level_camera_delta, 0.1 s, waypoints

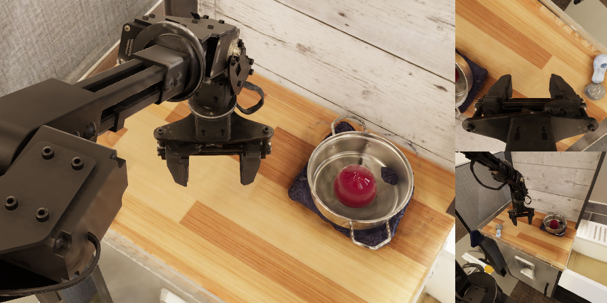R -12 536 323, 0 100 -3, -100 0 -1, 47. Camera 599, 0 85 53, 100 0 0

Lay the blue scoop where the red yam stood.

R447507500502496500499
